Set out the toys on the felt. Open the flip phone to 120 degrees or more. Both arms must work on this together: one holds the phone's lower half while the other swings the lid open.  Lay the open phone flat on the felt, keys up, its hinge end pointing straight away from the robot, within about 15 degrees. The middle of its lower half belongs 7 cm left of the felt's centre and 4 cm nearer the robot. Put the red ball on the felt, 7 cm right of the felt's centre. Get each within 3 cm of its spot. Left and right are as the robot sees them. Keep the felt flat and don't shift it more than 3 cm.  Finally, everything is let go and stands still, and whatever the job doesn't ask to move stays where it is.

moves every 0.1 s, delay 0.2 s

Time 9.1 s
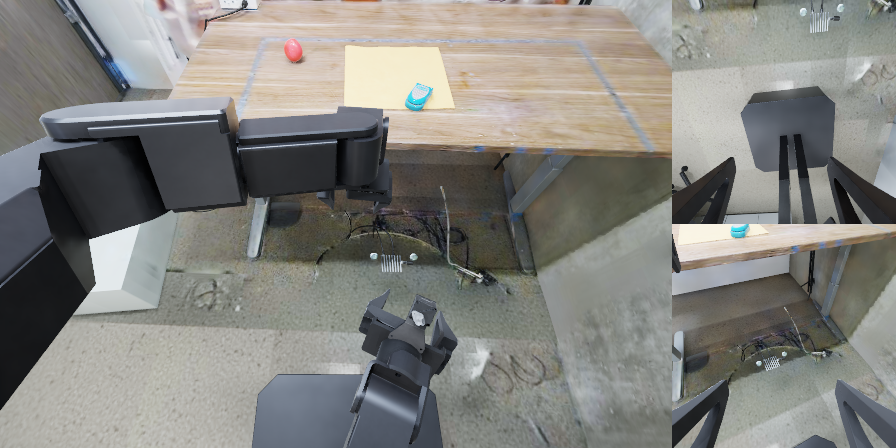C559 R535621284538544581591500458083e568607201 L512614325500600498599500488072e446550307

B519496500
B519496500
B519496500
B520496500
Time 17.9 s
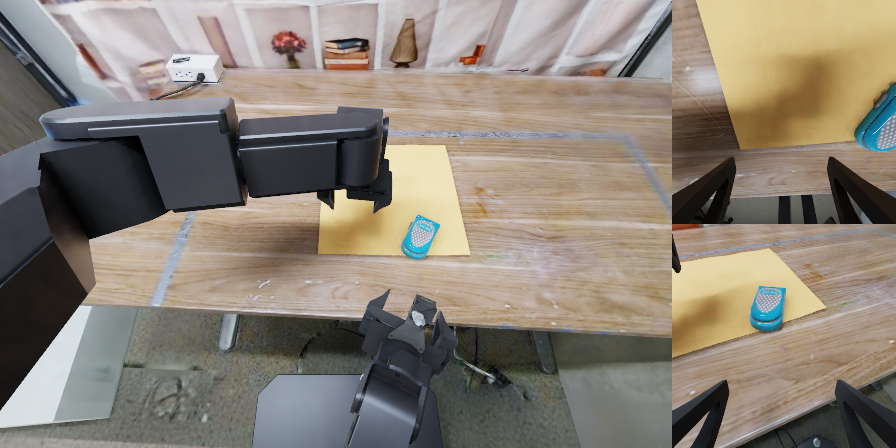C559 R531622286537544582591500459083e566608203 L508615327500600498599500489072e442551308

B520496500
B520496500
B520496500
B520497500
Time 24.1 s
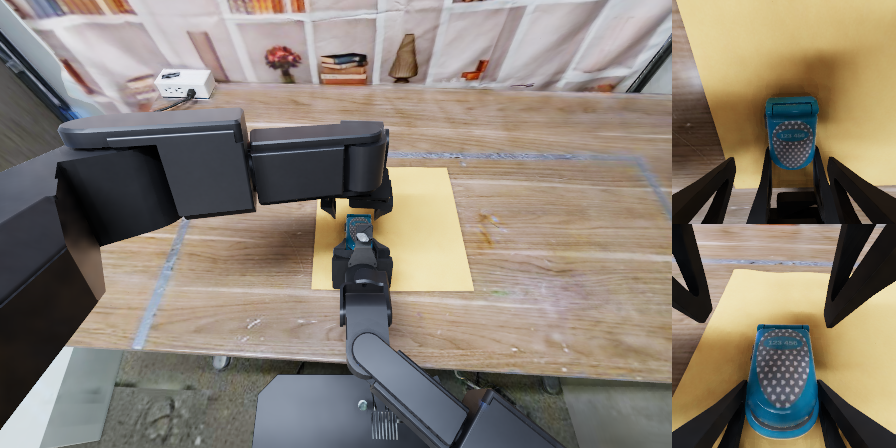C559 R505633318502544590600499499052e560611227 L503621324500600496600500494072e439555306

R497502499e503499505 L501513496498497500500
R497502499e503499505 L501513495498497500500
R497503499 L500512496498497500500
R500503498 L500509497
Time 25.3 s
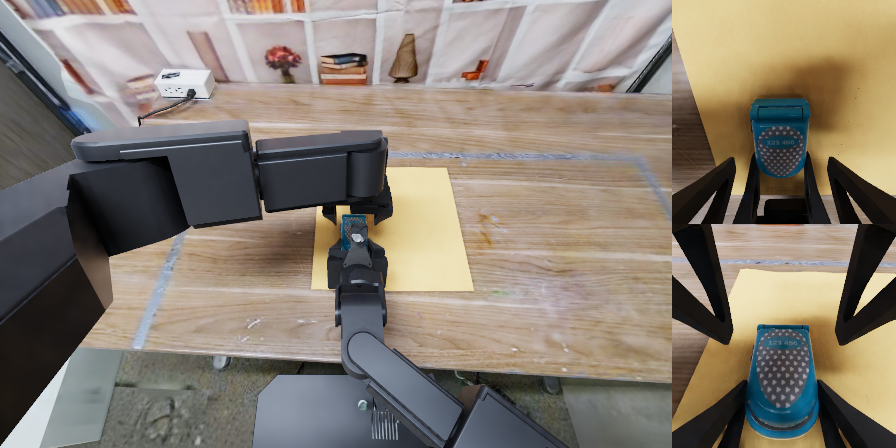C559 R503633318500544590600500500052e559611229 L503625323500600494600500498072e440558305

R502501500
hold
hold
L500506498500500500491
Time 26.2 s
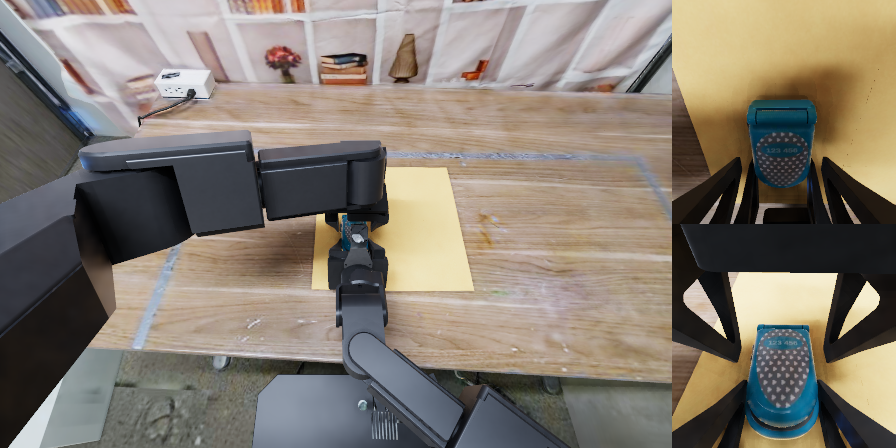C559 R503633318500544590600500500052e560610229 L503629322500600493600500499063e440560303

L499506501
L500505501
L500503502
L500501503501499500493
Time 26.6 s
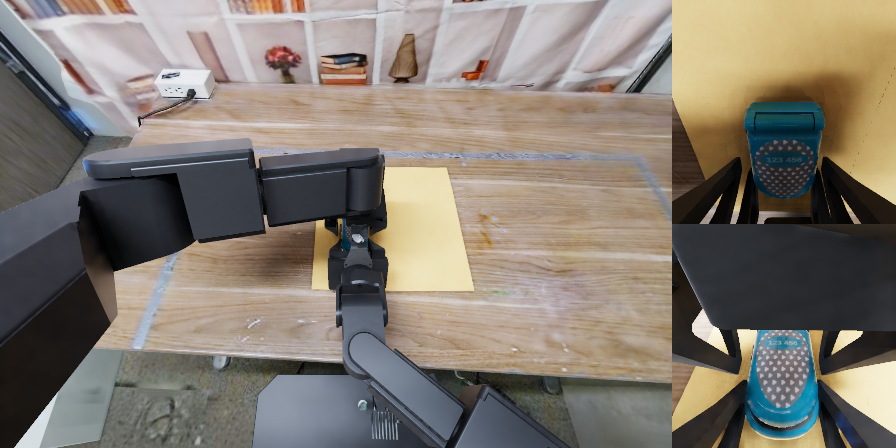C559 R503633318500544590600500500052e560610229 L503632321500600493600500499063e440562302

L500500503501499500493
L501499503
L501499502
L500499502
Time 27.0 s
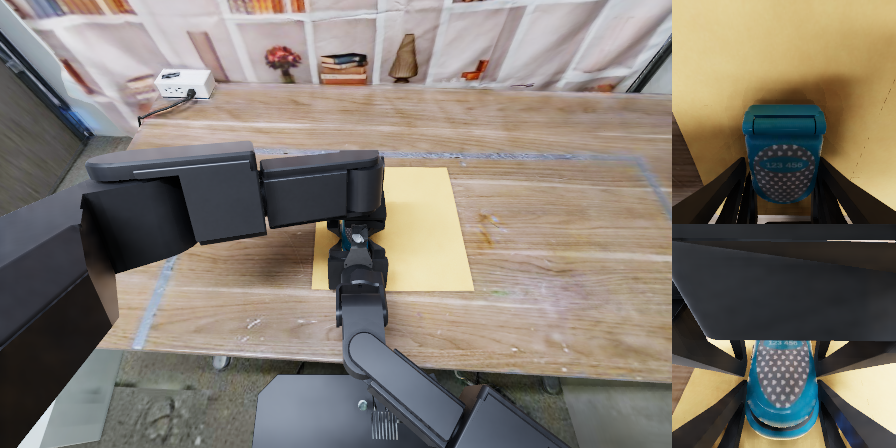C559 R503633318500544590600500500052e560610229 L503633321500600493600500499056e440563302

hold
L500499501501500500490
L500500501501500500490
L500500500500501500495
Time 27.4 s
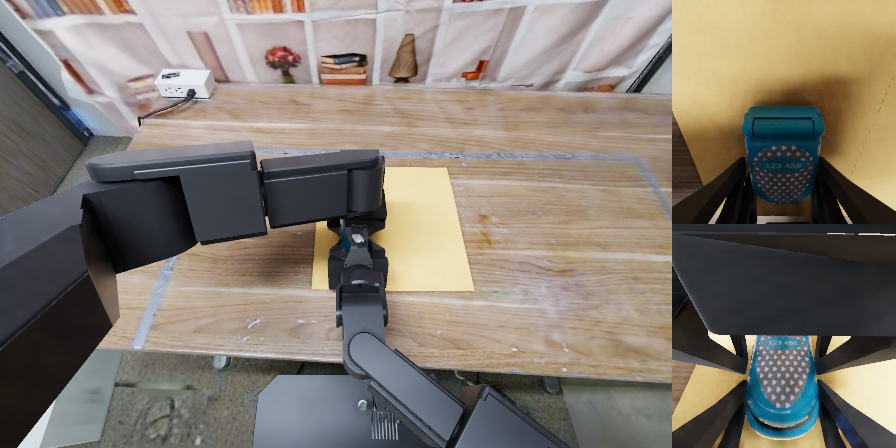C559 R503633318500544590600500500052e560610229 L503633322500600493600500499053e440563302

hold
hold
L499499501500500500506
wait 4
L500498500494500500500
L500496499488500500500
L499495502484499501500
L500495502482499501500
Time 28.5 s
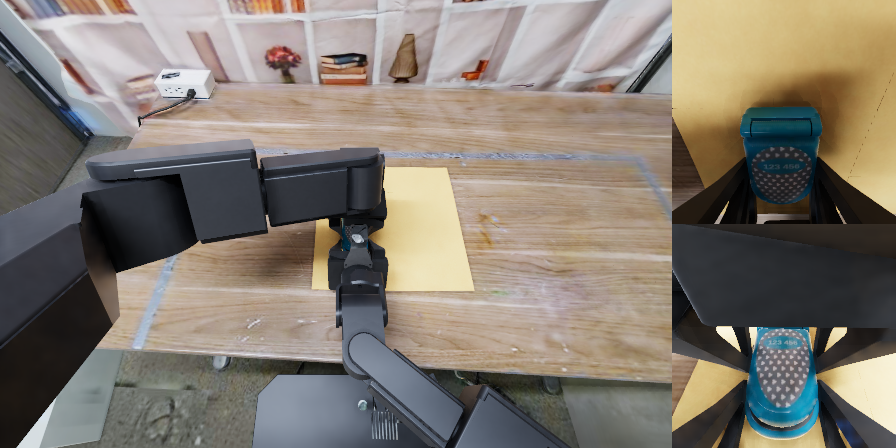C559 R503633318500544590600500500052e560610229 L503632321500599489600499499050e441562303

L500494503481499501500
L500494504481499501500e522476512
L500494505482499501500e525475511
L500493506485500503500
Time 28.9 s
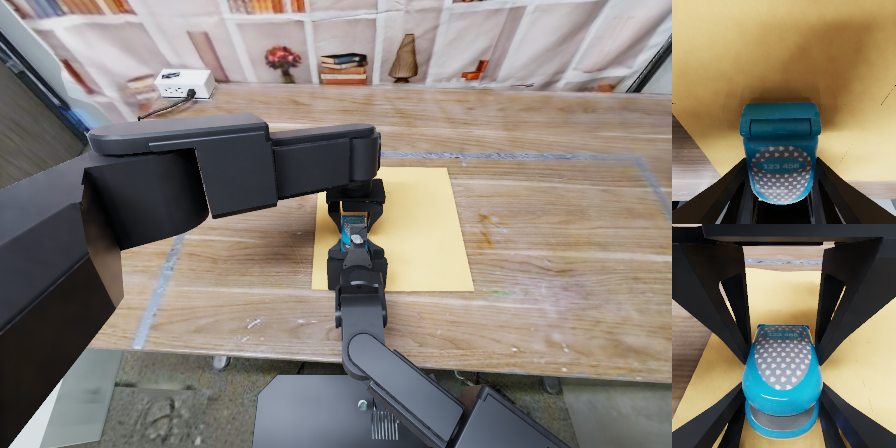C559 R503633317500544590600500501052e560610229 L503630321501593462600499499050e445556306

L501496505492499502500
L500499503
L500499502
L500499502
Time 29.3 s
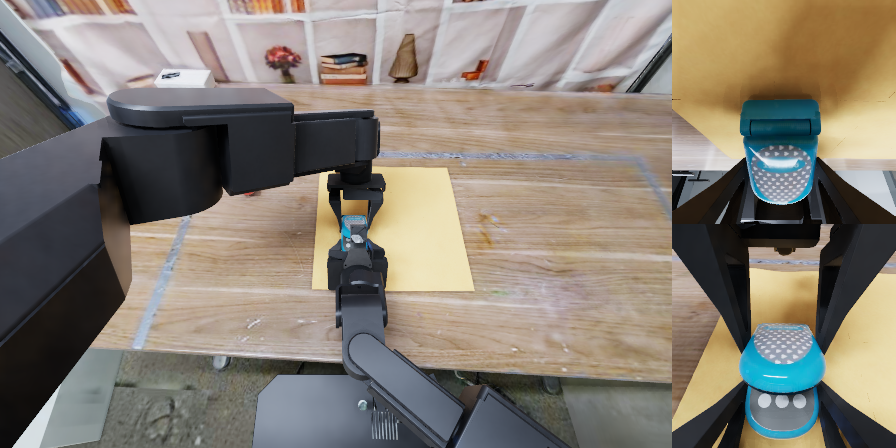C559 R503633318500544590600500500052e560610229 L503628322499585447600500498050e452550308

L500499502
L500499502
L500499502
L500499502
L500499502
L500499502
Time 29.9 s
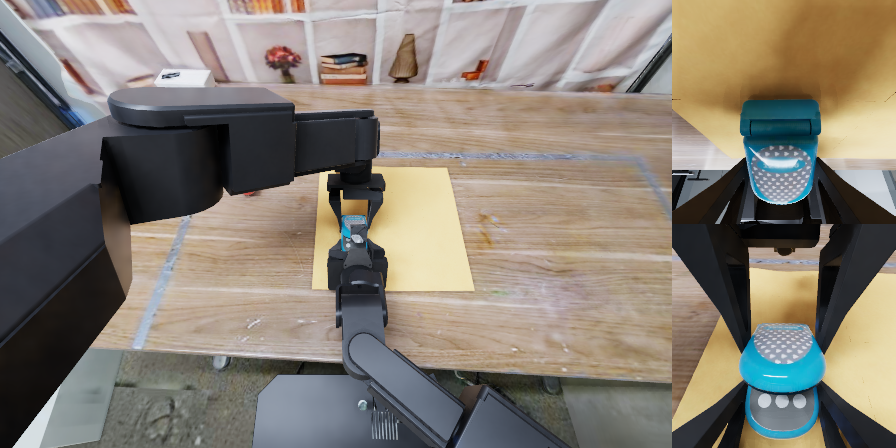C559 R503633318500544590600500500052e560610229 L503628322499584446600500499050e452550308

hold
hold
hold
L500499501500500500514
L500499501500500500508
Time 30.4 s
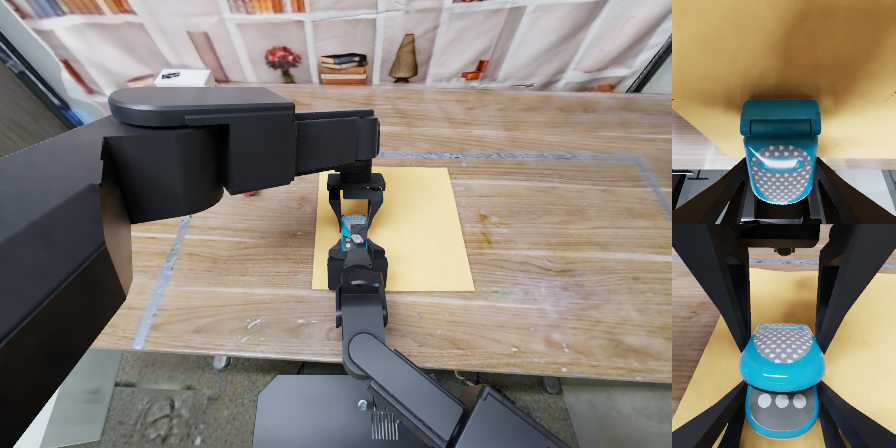C559 R503633318500544590600500500052e560610229 L503628322499584446600500499050e452549308

hold
L501502497
L501503496
L501502496
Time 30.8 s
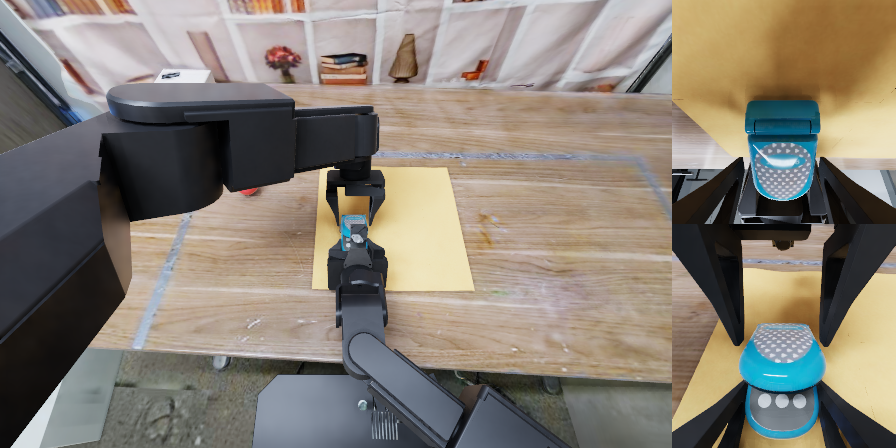C559 R503633318500544590600500500052e560610229 L503627323499585447600500499058e452549309

L501501497
L501501492507501500500
L501501486515501500500
L502499477515504498500
L501500475515504497500e475509495
L503499481508503497495e486505497
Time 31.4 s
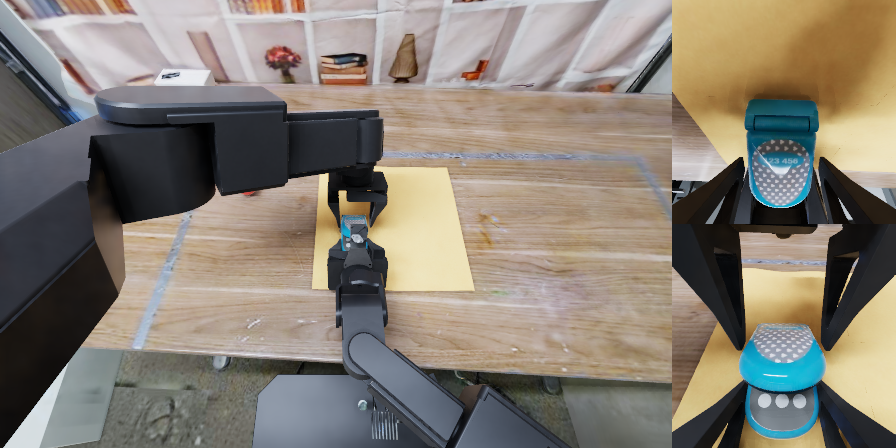C559 R503633318500544590600500500052e560610229 L503628322498592460600502501058e449549308

L502496488501503498495
L499499498500501499495
L499500498500501499495
L499500499500500500495
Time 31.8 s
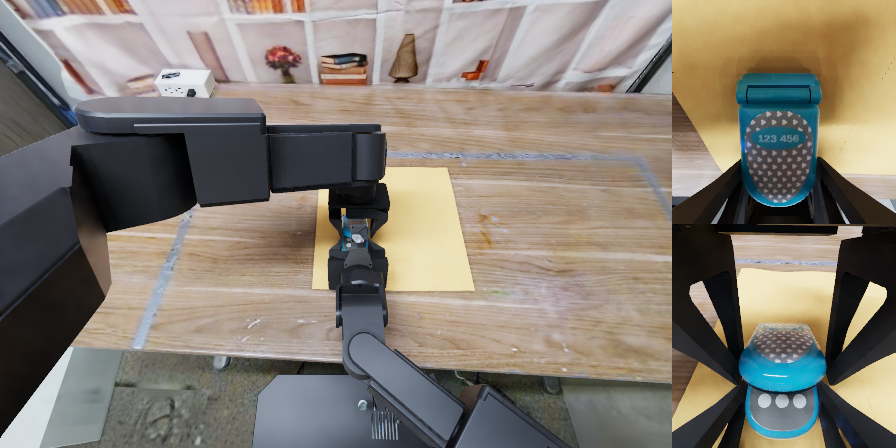C559 R503633318500544590600500500052e560610229 L504628317499595470600500499053e444551308

L500500498500500500495
L500500498500501499495
L500500499500501499495
L500493505501500500509
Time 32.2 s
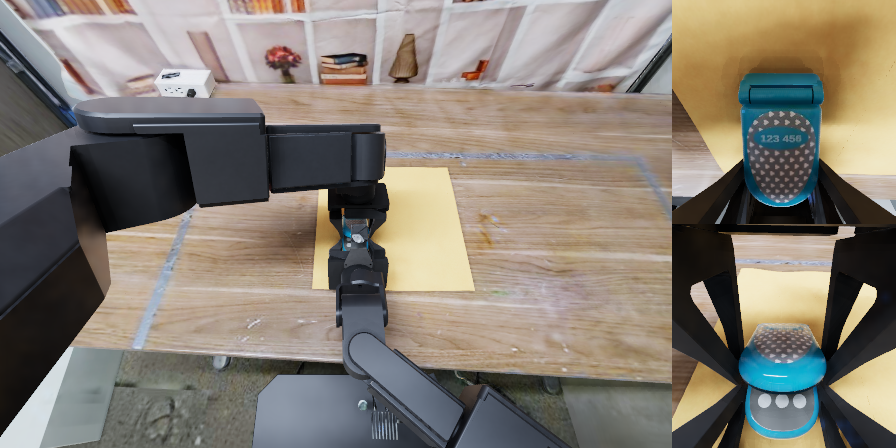C559 R503633318500543590600500500052e560610229 L503628317499595470600501499050e444551308

L500486511502500500500
L500483517503500500500
L500481524504500500500
L500485529505500500500
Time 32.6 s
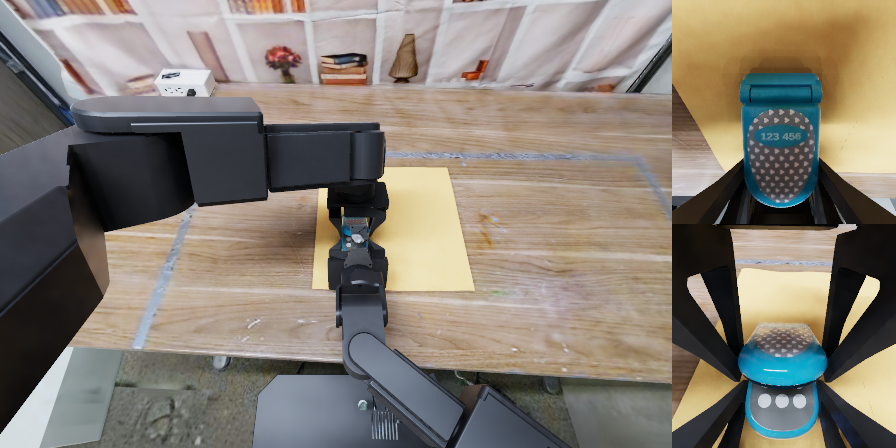C559 R503633318500543590600500500052e560610229 L503626318499596470600500499050e443550308

L499490532505499501500
L498495535506498501500
L498499537506498502500
L496505534506498502500
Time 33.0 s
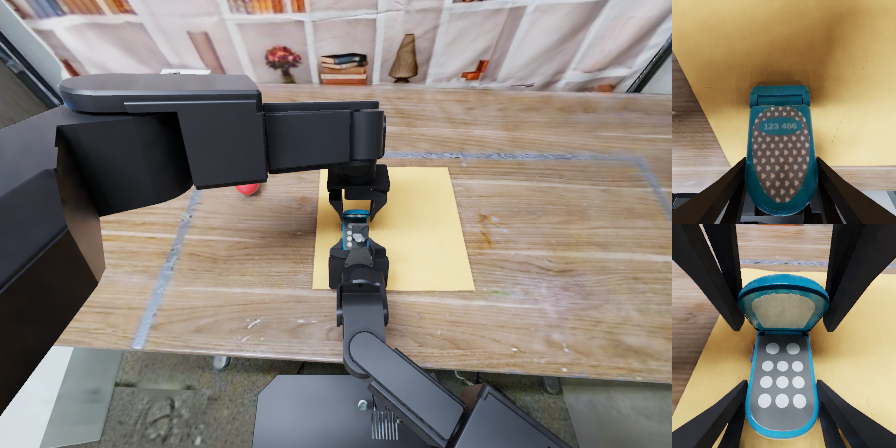C559 R504633318501544590600500500052e560610229 L504622325501596472600498497051e444546309

L496509533506497502500
L496513528505497502500
L496516526504497502500e517500500
L496514517503498502500e513500500
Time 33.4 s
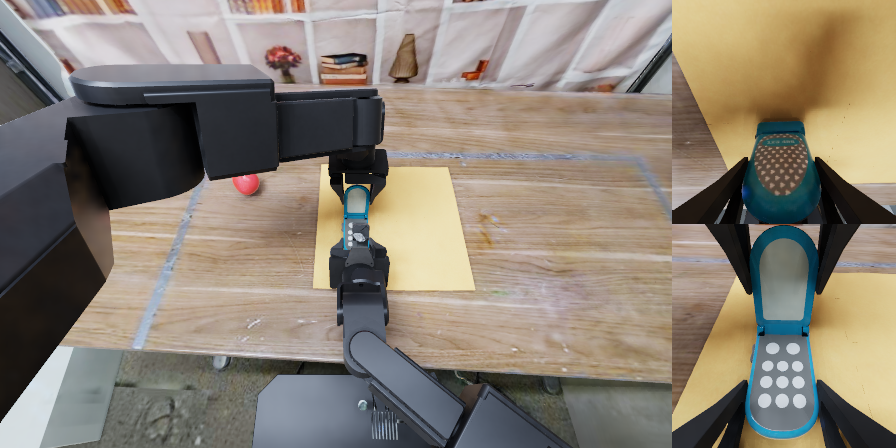C559 R504633318501544590600500499052e560610229 L504623335501598478600498497051e448545310

L495509510501498503500
L497505506501498502517
L497503505501498502517
L497502504501499501511
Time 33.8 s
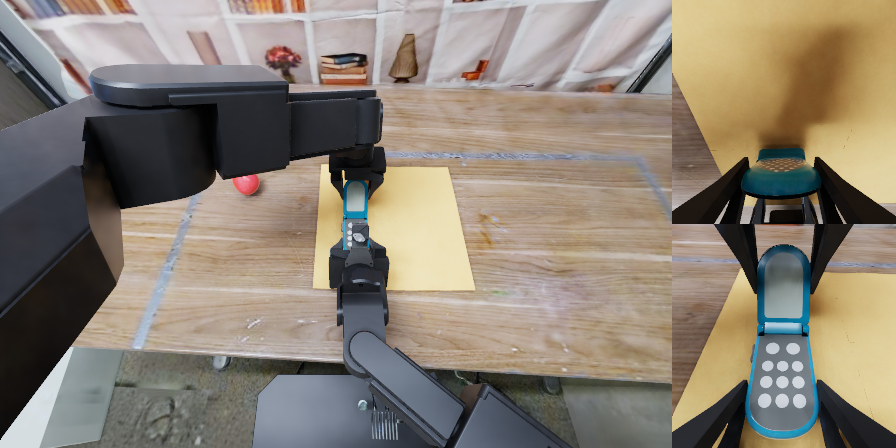C559 R504633318501543590600499500052e560610229 L504627340501598481600499497053e451545310

L498502503
L498502503
L498502503
L498502502
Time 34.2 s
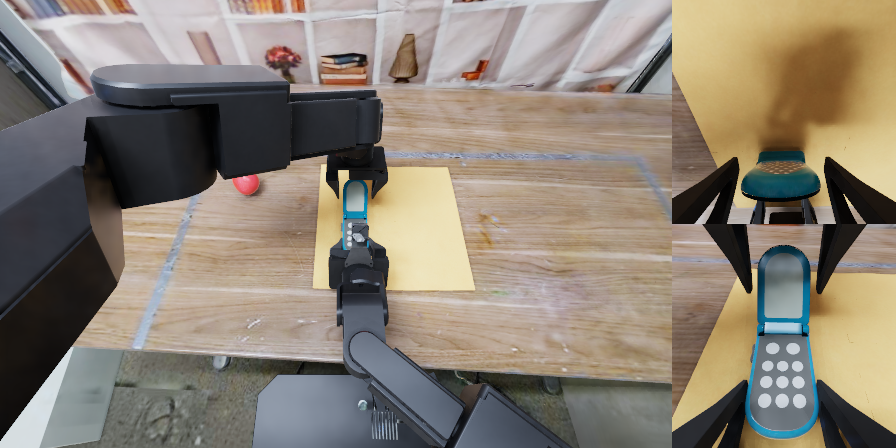C559 R504633318500543590600499500052e560610229 L504627340500598482600499497067e451545310

L499484502505501500505
L500466501510503500505
L503451500512508498507
L503444505514508497505
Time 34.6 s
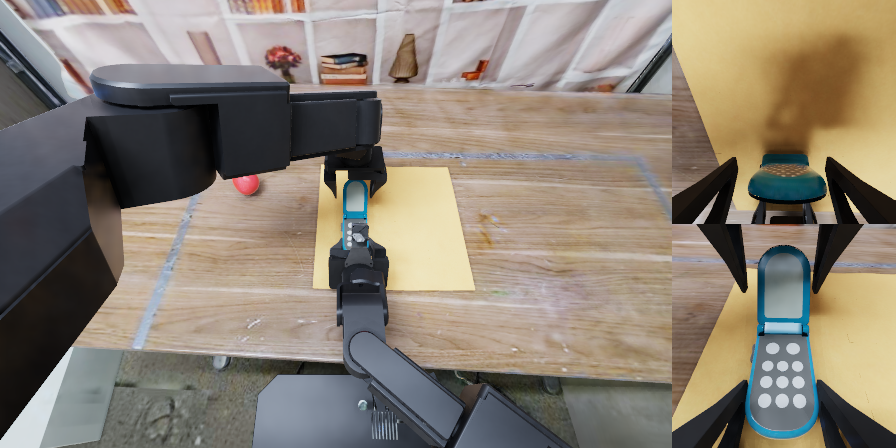C559 R504633318500543590600499500052e560610229 L503626340498599485600501499070e450544310

L503464502509505498500
L504485498502504498500
L501497498
L500497500
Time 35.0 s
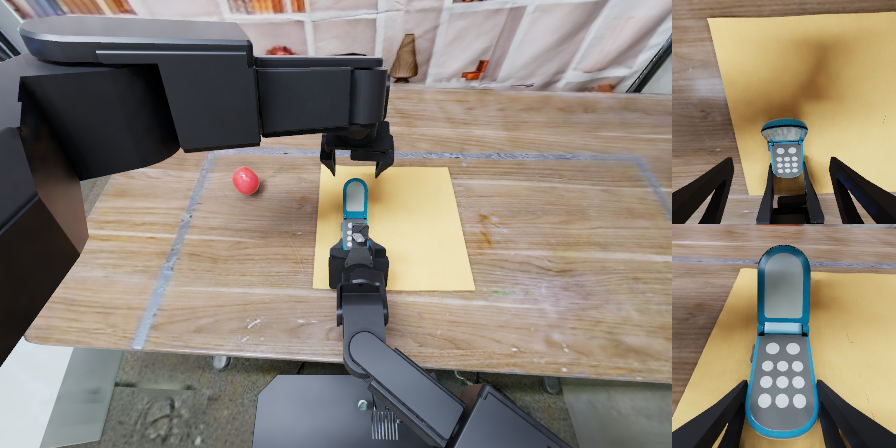C559 R504633318500543590600499500052e560610229 L504611341500600499600500493075e444536312

L500498500
L500497500
L499498500
hold
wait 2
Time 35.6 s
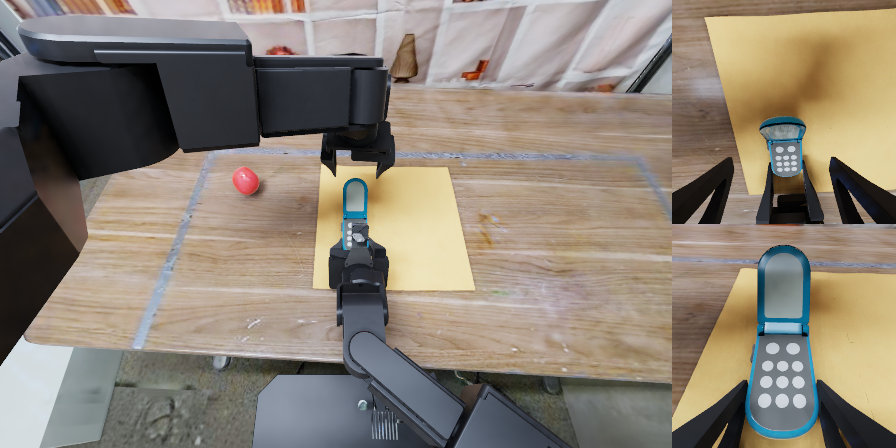C559 R504633318500543590600499500052e560610229 L504611341500600499600500492075e444536312

hold
hold
R500500500500500500519 L486499500504501500500
R500500500500500500519 L470499501508502499500
R500500500500500500517 L464499498508503499500
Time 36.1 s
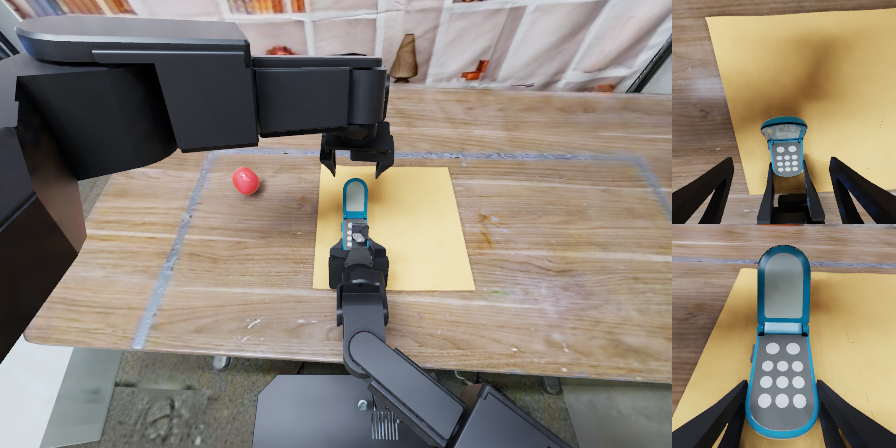C559 R504633318500543590600499500052e560610229 L503611341500600500600500491075e442536311

R502496486501500500508 L465501496507503499500
R503491471501499500506 L470502493507504498504
R503490462 L469504492506504498500
R514490465 L466504494506503498505
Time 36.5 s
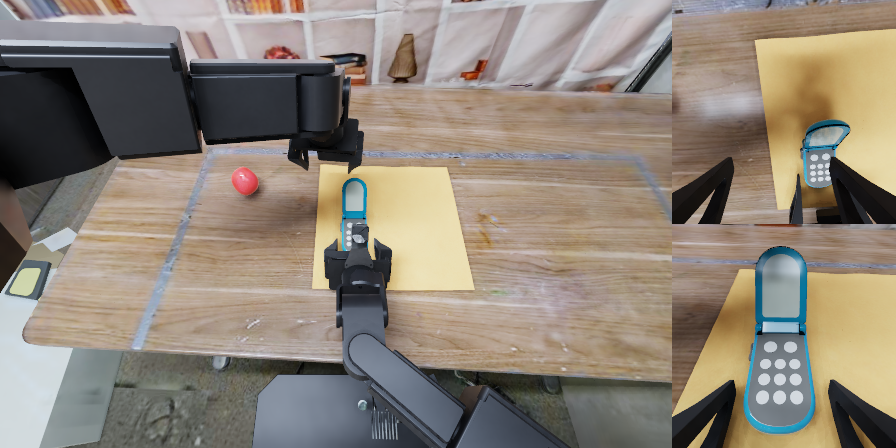C559 R504632316501543590600499500073e561610228 L489609343501599513599500488076e427535309

R522486473500498501500 L466503495507503499500
R527485478 L468503494506503499500
R529486479502498500500 L469504494506503499500e465509480
R529486479 L468505495506503499500e466510477
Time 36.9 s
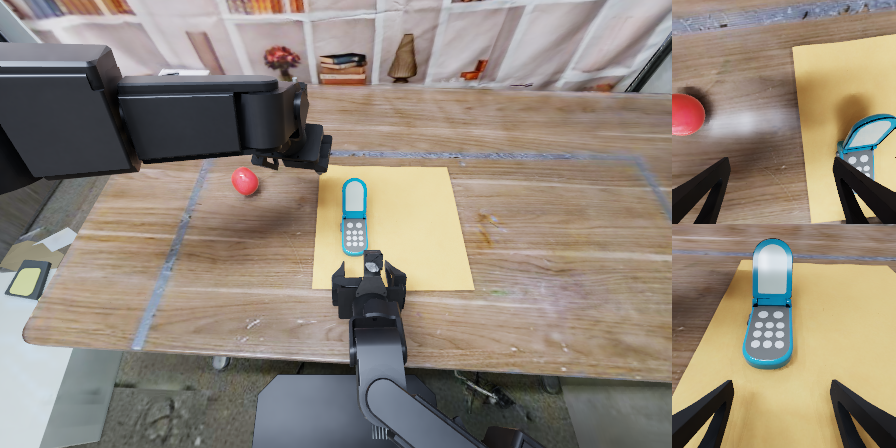C559 R509630303499545589600499502075e568609218 L475609343504597525599500484081e412536303

R532487478501497500500 L467509491504502498500
R532487479500497501500 L466506495506502499505
R533487479 L466504496506502499505
R530486482501498501500 L469505496505502499500
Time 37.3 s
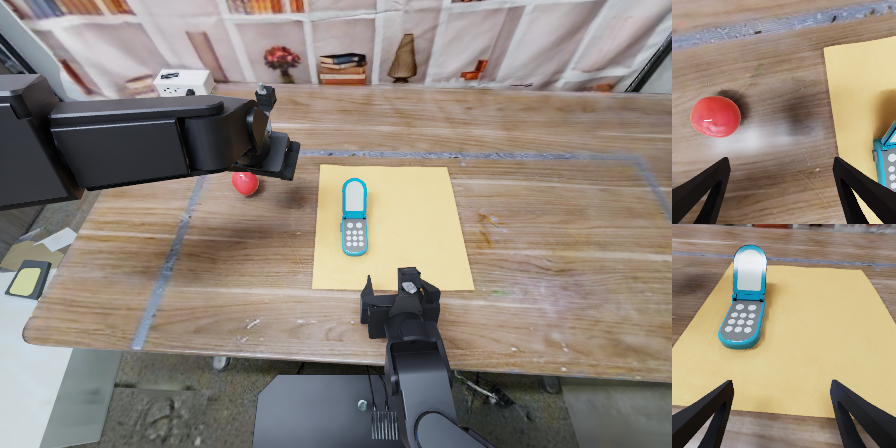C559 R520626295496544590600499505075e581605211 L462610343507594535598500479082e398538295

R521490488 L479505496
R519491490500499500505e518488486 L484505497502500499500
R516491491500500501505e515489486 L487503498503501499500
R518493489 L483505496502500500500
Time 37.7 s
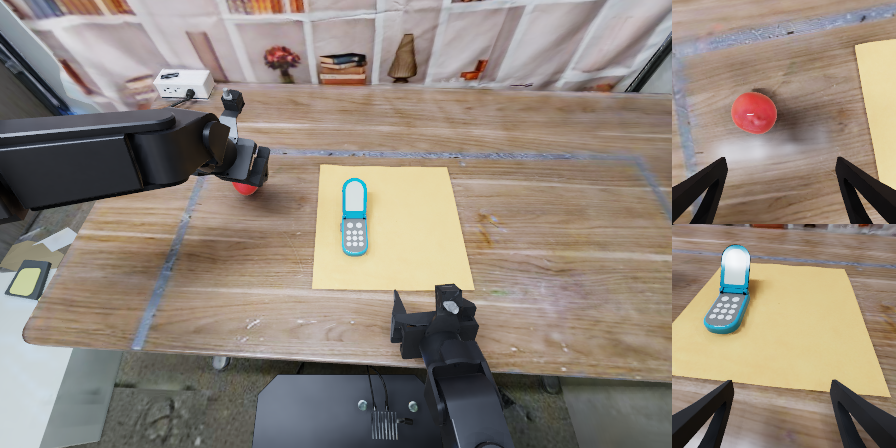C559 R528623289492544590600499509076e593599206 L451610343509591541597501477085e389537287

R515495492500499500500 L485505497502500500500
R512494495 L491505497
R512495495 L492504497501501500500
R509495495 L492503498e494505491
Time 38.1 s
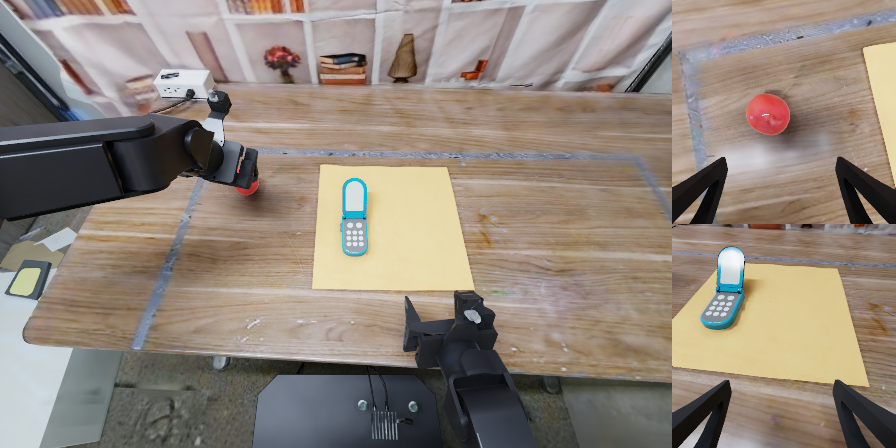C559 R533621285492544589600499510079e597596202 L446610343510589545597501476085e385537283

R509496495 L491505497500500500500e494505491
R510496495 L494506496500500499500
R510496495500499501500 L493504498
R507496497 L494504498
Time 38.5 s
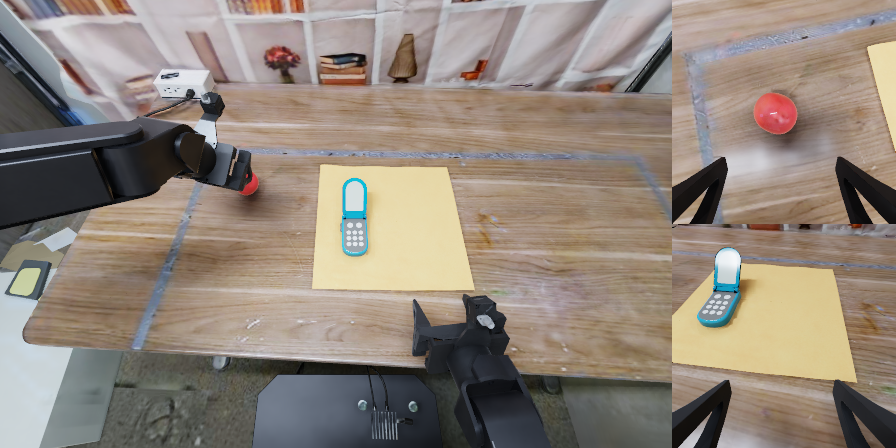C559 R536620284491544589599499510079e600594201 L443611343511588546597501474085e383537281

R505496499 L497504499
R502496500 L499504499
R502497500 L499504499
R502497500 L499504499
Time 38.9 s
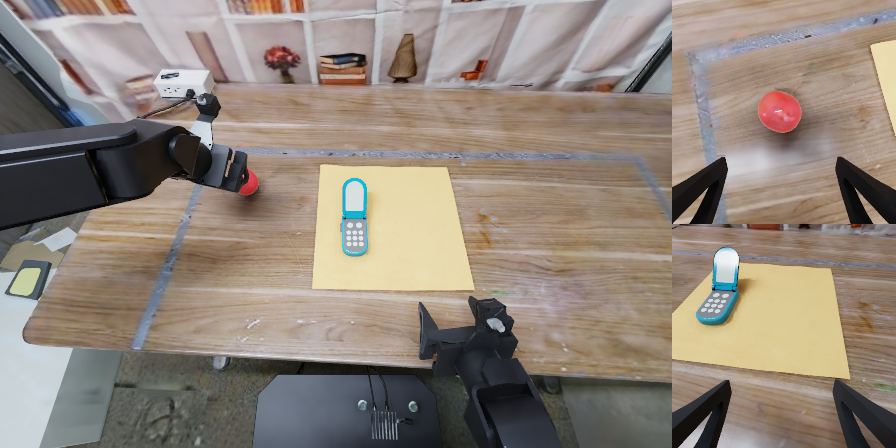C559 R537620283490544589599500511079e603592200 L442611342511588547597501474085e382537280

R502497500 L499504499
R502498500 L499503499
hold
hold
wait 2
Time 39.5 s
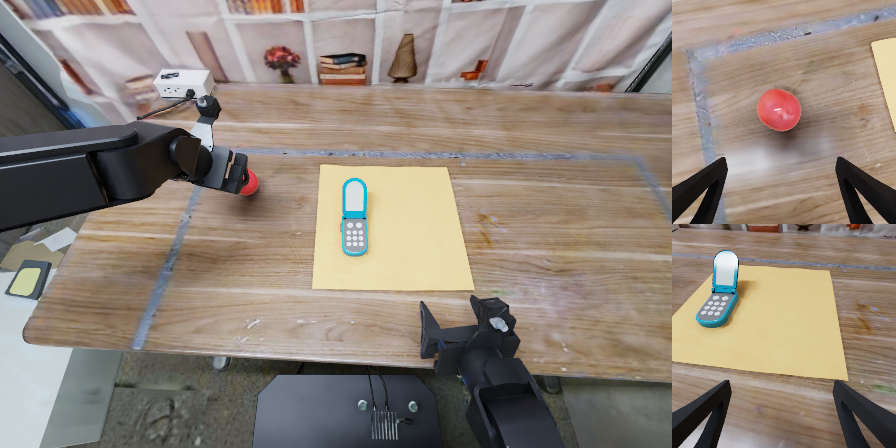C559 R538619283490544589599500511079e603592200 L442611342511588546597501474085e382537280

hold
L501512510
L502524520
L499521517
L499521515
L501522517
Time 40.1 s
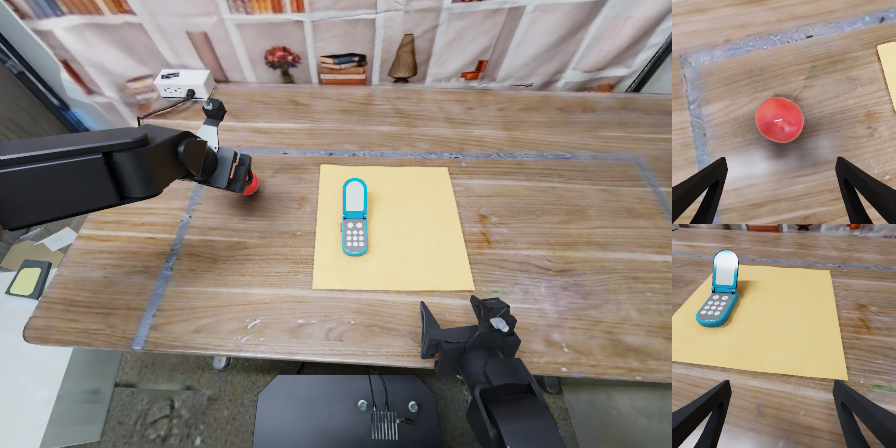C559 R538619283490544589599500511079e603591200 L443616346512588547596501474085e384540281

L500524515
L501520511
L498516509
L499516508
